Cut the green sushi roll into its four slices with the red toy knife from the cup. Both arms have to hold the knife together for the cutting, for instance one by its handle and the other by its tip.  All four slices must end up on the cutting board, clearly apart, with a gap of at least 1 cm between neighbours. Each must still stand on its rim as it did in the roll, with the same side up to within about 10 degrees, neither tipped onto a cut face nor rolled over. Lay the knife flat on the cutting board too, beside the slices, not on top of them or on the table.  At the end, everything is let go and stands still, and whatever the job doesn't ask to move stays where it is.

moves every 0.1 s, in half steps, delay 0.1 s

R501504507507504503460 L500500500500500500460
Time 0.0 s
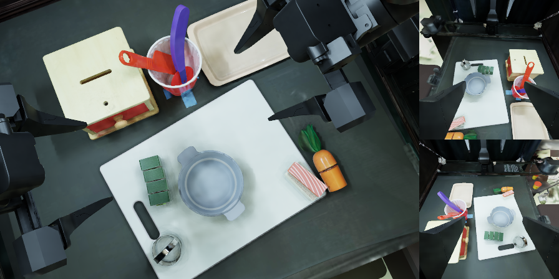C581 R469602259571564529537501407087 L512600283433567469458500591086

R503510512517508507460 L500500500500500500460
R508522532536516518463 L500500500500500500460
R511528546550524526485 L500500500500500500479
R510536557559532534506
R508542562563536540500
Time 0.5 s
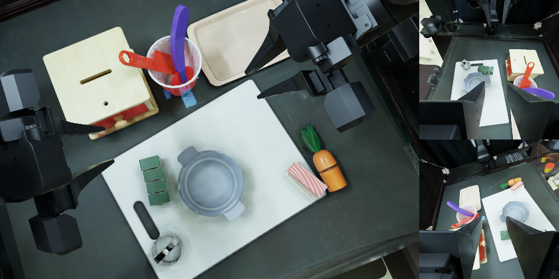C581 R471607266567565536521530407036 L512600283433567469458500591029

R505544563564536543500
R503546563563536545500
R498544560560538548500
R496544559557538551500
R492546558553538553500
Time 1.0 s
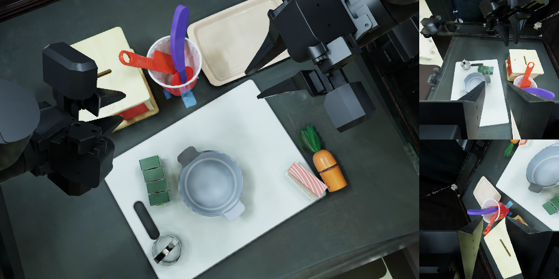C581 R471619281556566549472571436033 L512600283433567469458500591028

R491548557552538555500
R488544554548536556500
R487542551543536556500
R484536541534528547500
R488530532527524538500
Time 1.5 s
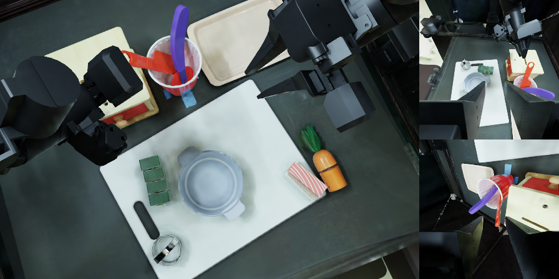C581 R468630295543568560424563482033 L512600283433567469458500591028

R491518520518514525500
R494510513511510516500
R498504506504504506500
hold
hold
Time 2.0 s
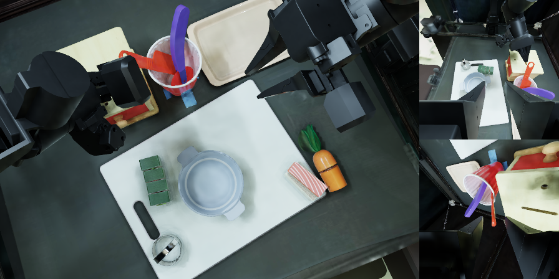C581 R466634298538568563414551498033 L512600283433567469458500591028

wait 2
R506510511
R515520522499498497500
R521536537497496497500
R528544545496496494500
R524536536
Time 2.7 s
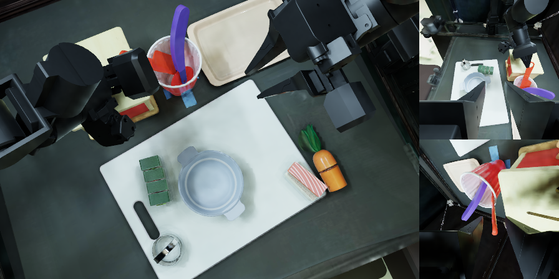C581 R469640304538568563415552496033 L512600283433567469458500591028

R516522524
R507508509
hold
hold
hold
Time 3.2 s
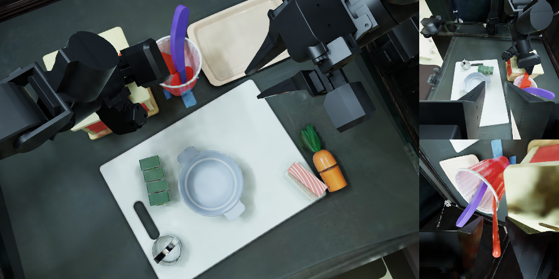C581 R472644308539568562416553494033 L512600283433567469458500591028

hold
R500498500502500501467
R500500500500500500467
R500500500500500500482
hold
hold
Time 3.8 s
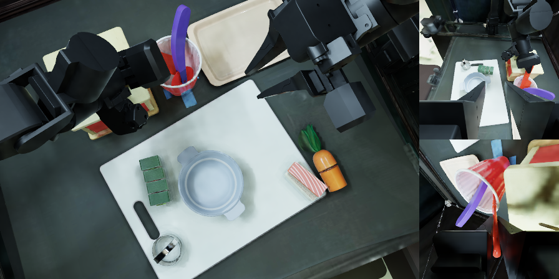C581 R472644308539568562415553494003 L512600283433567469458500591028

hold
R501492498499498506498
R503484497497498512498
R504476495497496518498
R505468493498496521498
R498456488497498518498
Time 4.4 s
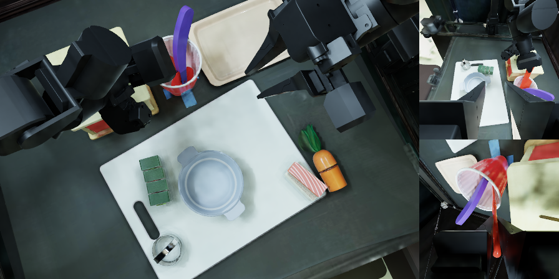C581 R472641307531572562411545493003 L512600283433567469458500591028

R488446488496498514498
R477436488499500506498
R472430488
R470424485
R466418483
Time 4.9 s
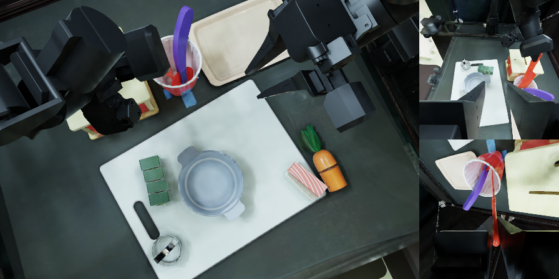C581 R468626304525575561408538491003 L512600283433567469458500591028

R459412480497496497498
R451408477494494493498
R447454462474474474498 L485508494500502500500
R446500448459456454498 L469516487500504500500
R455542437448444449498 L445530476500506500500
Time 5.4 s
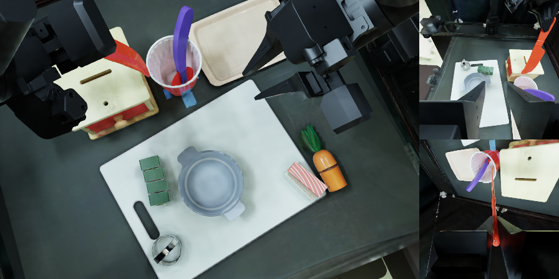C581 R457608297527578556415546476003 L510601282432567470459500591028

R463556434446442453498 L431542468498508499500
R474568428446440459498 L424552463498510499500
R482572425445440461498 L424556463498510499500
R489572419443436466498 L424564463500510500500
R495570415441434470498 L424572463500510500500
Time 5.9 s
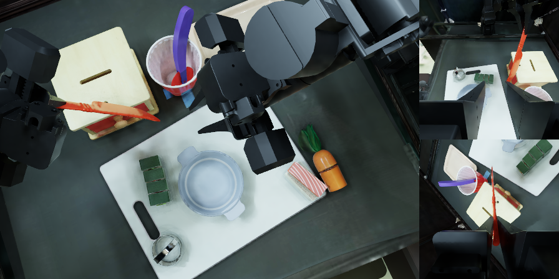C581 R449623280533588535463546419003 L493614274431568475466501594028

R503560412445436476498 L427580462500510500500
R506554415449440482498 L430588461498510499500
R509536430460452487498 L442580468497510501500
R507526444466464492498 L452570475499510502500
R507512464480478496498 L470550483500506500500
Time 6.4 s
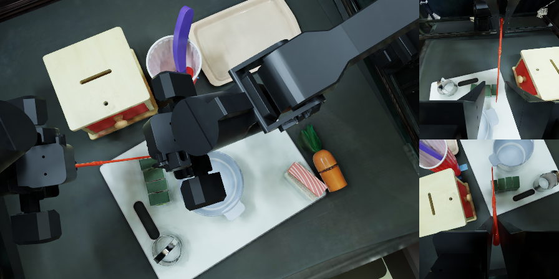C581 R450636260535592515516510402003 L476634266429568480474501597028

R504508476487486499498 L483530488
R502504490496494498498 L492512494
L496504498
hold
hold
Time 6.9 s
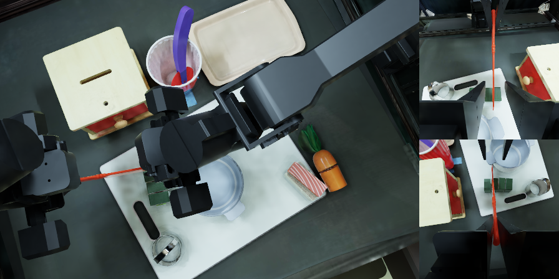C581 R450638256536593512525502403003 L473640264429568482476501597028

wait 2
L494514499
L493532497501500498500
L475550493
L459558489502500496500
L462542492
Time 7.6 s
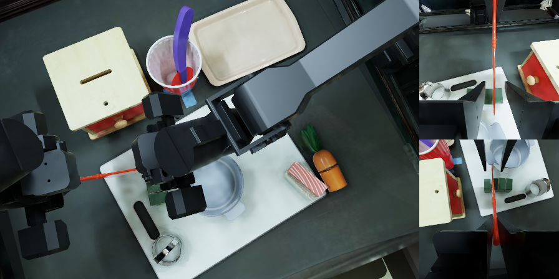C581 R450638256536593512525502403003 L470647263429568482476501597028

L475526493
L486510496
L494502498
hold
hold
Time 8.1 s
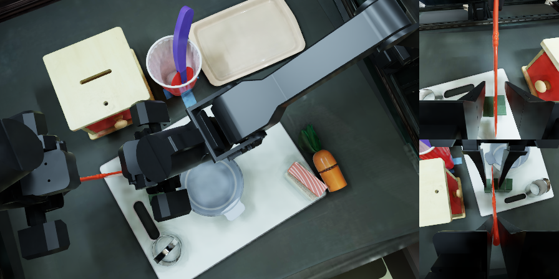C581 R450638256536593512525502403003 L465652262430569482476501597028

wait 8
L499500502500500500472
L502500501500498500472
L502500501500500500486
hold
hold
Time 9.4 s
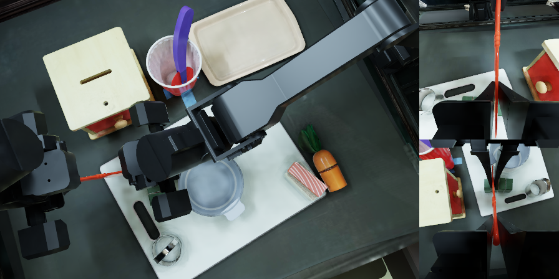C581 R450638256536593512525503403003 L465652262430569481475501597002

hold
R494504498 L491506500
R486508496499500502498 L486508496499498502499
R485510495 L484510497
R486510498499498502498 L486510498
R492506499 L492506499
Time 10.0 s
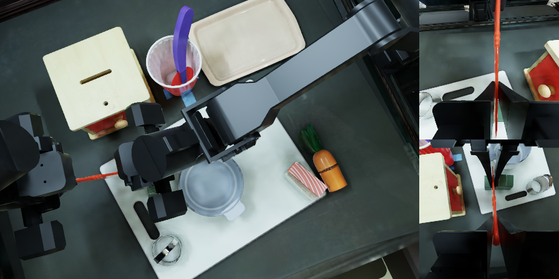C581 R448639255535593512525503403003 L463653261429568481475501597002

hold
hold
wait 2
R500506500497498501498 L500508500497496501499
R501514498495496502498 L498516499497494503499
R501518498 L497520501
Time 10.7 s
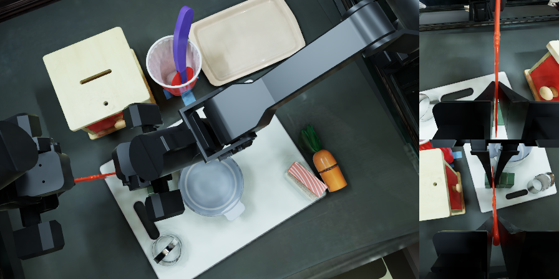C581 R447640255534593511526502404003 L462655261429568479474502596002

R502518501 L500518500
R502522501 L501524503
R501526498 L499526502
R500530500 L499530497
R503534499 L497532501
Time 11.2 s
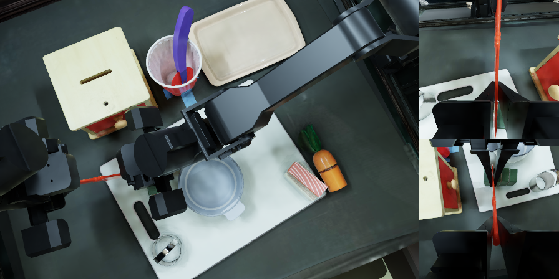C581 R447645255534594510527501404003 L462660261429567477472503596002

R502524501 L500524500
R501516498 L501518498
R504506491 L502508490
R507502483 L505504485
R507500483 L504498486
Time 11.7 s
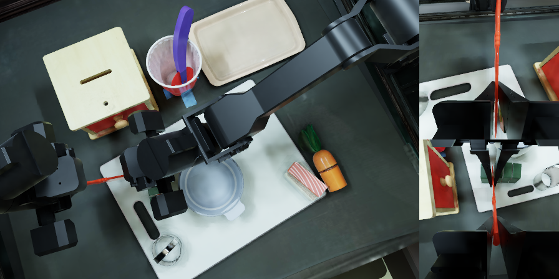C581 R448650254533594510527501404003 L462665260429567478472502596002

R506500487 L505498489
R502500494 L502498494
hold
hold
hold
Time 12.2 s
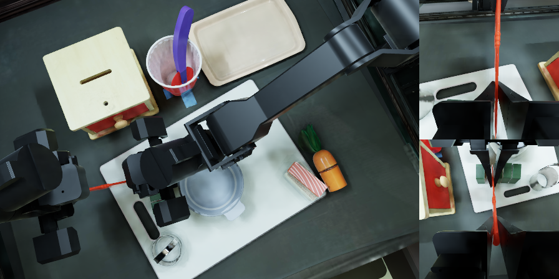C581 R449650252533594511527501404003 L463665258429567478472502596002

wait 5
R499486502 L499486502
R498472504497500501498 L498476506497502501499
R498456506 L499460506
R496448505 L499450506
R501458494 L503458497
R505472485 L506472487
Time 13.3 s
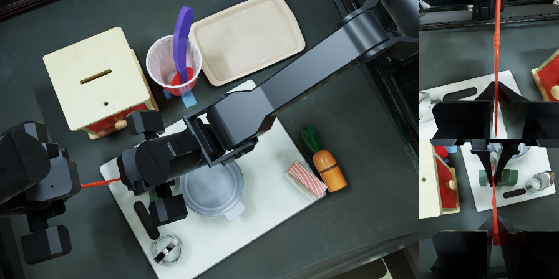C581 R448642253533594510528500404003 L463656259429566478473503596002

R507490475 L508490475
R509498469 L509496469
R507504473 L508504475
R506506481 L506506481
R504504491 L503504493
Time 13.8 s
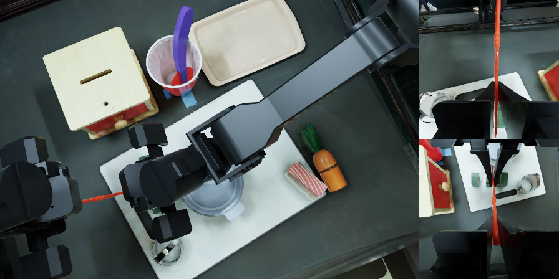C581 R450640247533594510527500404003 L465654253429566477472503596002

hold
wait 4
R500504500 L501504503501498498499
R501508498501498498498 L502508501
R501514498 L500512500
R501516498 L501516498
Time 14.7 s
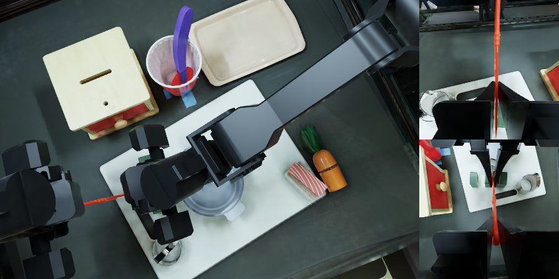C581 R451641246533594511528501404003 L465656252429567477472503596002

R500520500 L501520498
R502524501 L500526500
R502530501 L498530499
R500534500 L498534499
R501524498 L499524497
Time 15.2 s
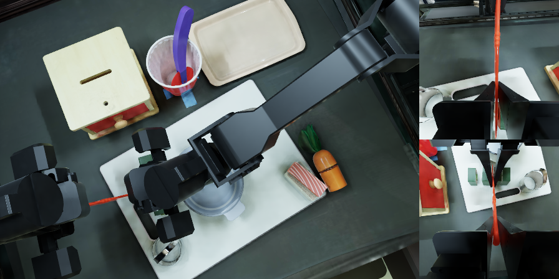C581 R451647246533594511529501404003 L465662252429567477472503596002

R502516496 L502518496
R505506489 L504506491
R507502483 L507504483
R506500485 L507500483
R505500489 L504498486
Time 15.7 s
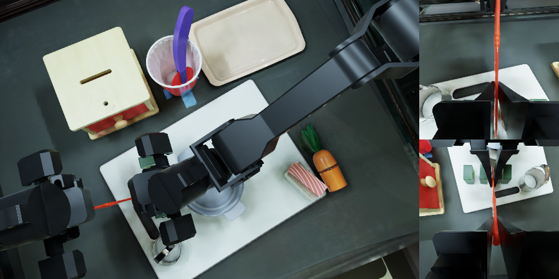C581 R451650244534594511528501404003 L466664250429567477472503596002

R502488496 L502490496
R499476502 L499476502
R498458504 L500460504
R497448503 L500448504
R502456494 L502456494
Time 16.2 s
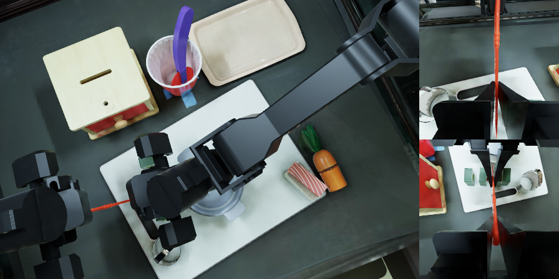C581 R452644244533594511529501404003 L466659250429567477472503596002

R505472485 L506472485
R507488475 L509488474
R509496469 L510496467
R507504473 L508502471
R506504481 L507504479
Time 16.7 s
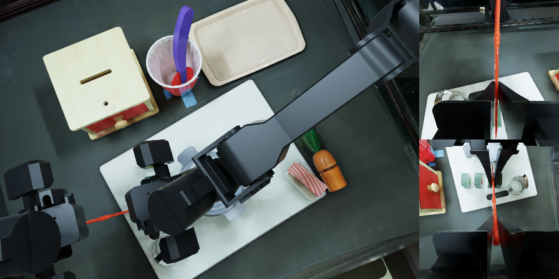C581 R453639239534593511528501404003 L468654245429567477471503596002

R502502490 L502502490
hold
hold
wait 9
R501506503498500499498 L500506500
R501510503 L501512503
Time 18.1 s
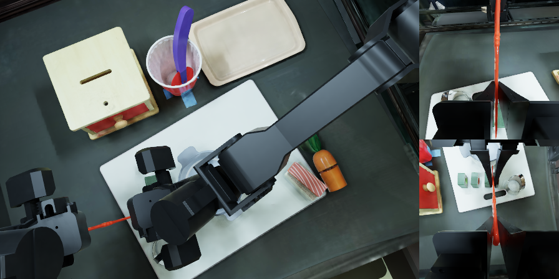C581 R453640237534593511528501404003 L468654243429567477472503596002

R499516502 L500514500
R500518500 L500516500
R500524500 L500522500
R500530500 L499530502
R501536503 L502536501
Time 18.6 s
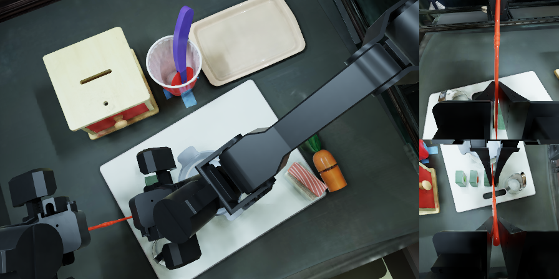C581 R453643237535593510528500404003 L468656243428565476472503596002

R504536502 L499542502
R500500500500500500498 L500500500500500500499
R500500500 L500500500
R506494502 L499510502
R504506502 L502514501
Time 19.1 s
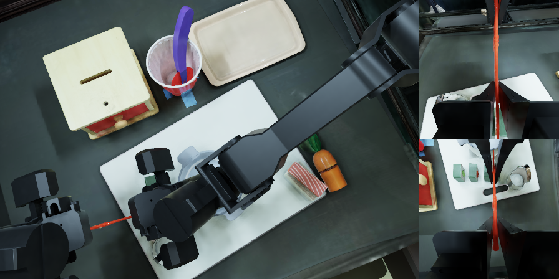C581 R452646236532594510528500404003 L467658243427564476472504596002

L504510500
L502508501
R502492501 L504506500
R504486502 L502500501
R511472505502502501498 L504498502504502495499
R517462507501504503498 L504494502506504492499
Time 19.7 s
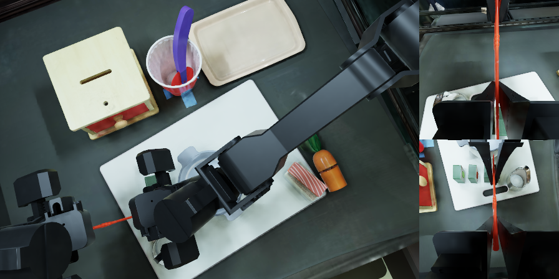C581 R453645237532594510528500404003 L467658243427565477472503596002

R518464508501504503498 L503494503506504492499
R518468508500504504498 L506498502506502492499
R513480506 L504502502502502494499
R509486504 L503502503502502496499
R506494502 L502504501
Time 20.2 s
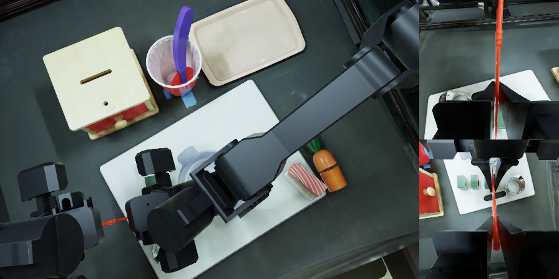C581 R456639238529595509525501403003 L468655243430569481475502597002

L501506503
L501506503
L502504501
L501506503
L501506503
L502506501
L502504501
L502504501
L499504502
L502506501
L502506501
L502506501
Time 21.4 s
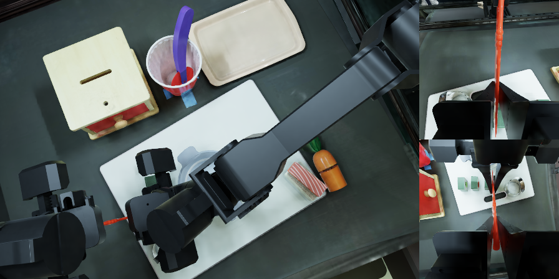C581 R457638238529595509525501403003 L468656243430569481475501597002

L502506501
R499502502 L501508503
R499508502 L501514503
R499514502 L501520503
R501516498 L502520501
R500516500 L500520500
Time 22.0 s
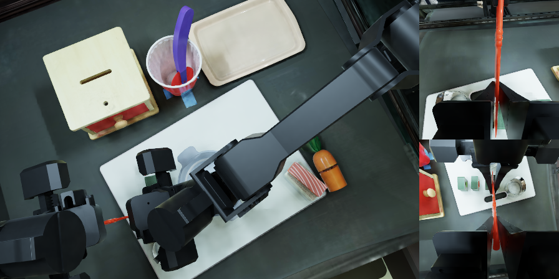C581 R457640239530595509526501403003 L468657243430569481475502597002

R500514500 L500518500
R500512500 L502516501
R498510499 L502516501
R500506500 L501514503
R500504500 L501508503
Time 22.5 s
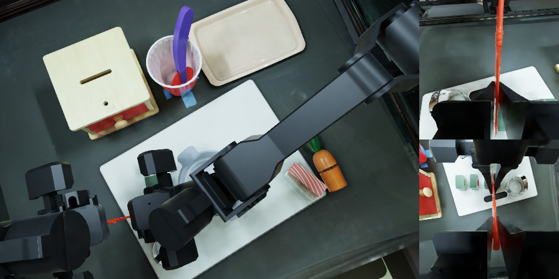C581 R457642239530595509525501403003 L468660243430569481475501597002

L502508501
L501508503
L502504501
L502508501
L502506501
L502504501
L501506503
L501506503
L502508501
L502506501
L501506503
L502506501
L502506501
L502506501
L502506501
L502508501
L502506501
R502506501 L504512502
R504512502 L506518502
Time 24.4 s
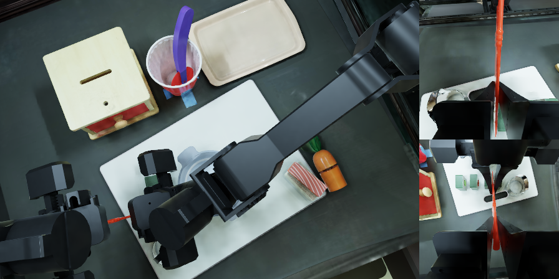C581 R457643239529595509525501403003 L468660243430569481475502597002

R503522499 L504526502
R503524497 L503530499
R502518494 L505524493
R505510489 L506514492
R506502487 L506506487
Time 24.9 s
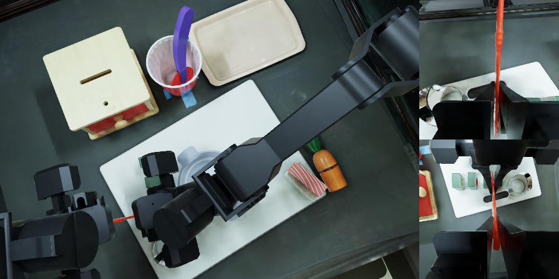C581 R458647238529595509525502403003 L468665243430569481475501597002

R505502485 L506504487
R503500488 L504504491
R503500493 L505504493
R499488497 L503492499
R497476501 L502480505
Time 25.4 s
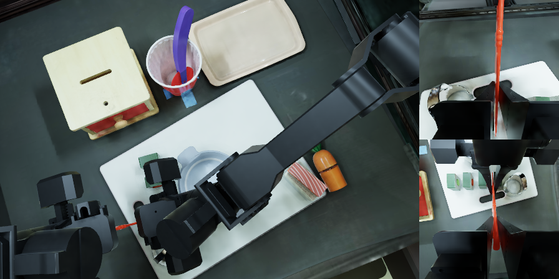C581 R459647235530595509525502403003 L469665240430569481475501597002

R498460504 L501464507
R496450505 L499454506
R497454503 L500460504
R497464501 L501466503
R498482499 L502486501
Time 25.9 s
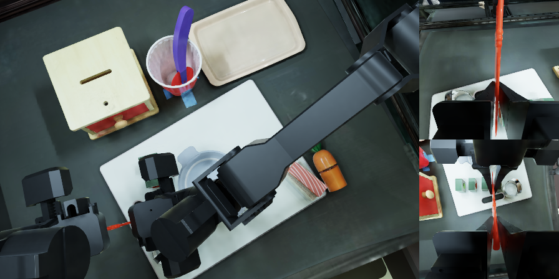C581 R458637236529595510525502403003 L469655241430569482476501597002

R498494499
L502504501
L501504503
L502504501
L502504501
L502506501
L502504501
L502504501
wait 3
L501504503
R500498500502500501538 L500504500
R500496500502500501538
R494486498500500500529
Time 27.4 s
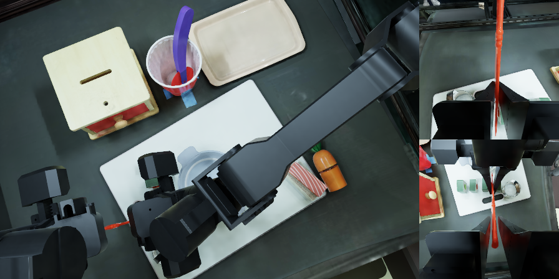C581 R458635236530595510525502403022 L469655242431571482475501597002

R490478498500500500508 L496490498
R474452491 L506484502
R458432486 L513482510
R454430485 L535480526504500495499
R456442485 L551478539508498491499
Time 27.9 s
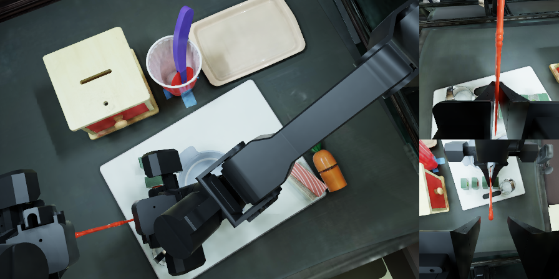C581 R453624234530595510525502403040 L472654243432571482475501597002

R470462489 L567478557518498484499
R482476492 L576482570526496476499
R493492497 L579488580531496470499
L576492585534496467499
L574502586538494462499
